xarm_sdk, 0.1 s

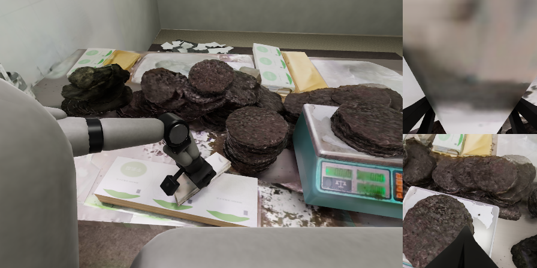R 472 -545 431, 74 7 -67, 9 -100 0, 0. L 412 65 70, 17 -20 -97, 75 66 0, 71. Base. Camera 62 60 628, 70 0 -72, 0 -100 0
right.set_servo_cartesian([472.1, -545.1, 430.5, -179.8, -47.8, 5.3])
right.set_gripper_position(0)
left.set_servo_cartesian([411.9, 65.0, 70.5, -179.8, 15.0, 131.2])
left.set_gripper_position(667)
base.move(0.0, 0.0, 0.0)

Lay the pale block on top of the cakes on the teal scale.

right.set_servo_cartesian([472.1, -545.1, 430.4, -179.8, -47.8, 5.3])
left.set_servo_cartesian([405.7, 68.4, 74.6, -179.6, 14.0, 131.7])
left.set_gripper_position(453)
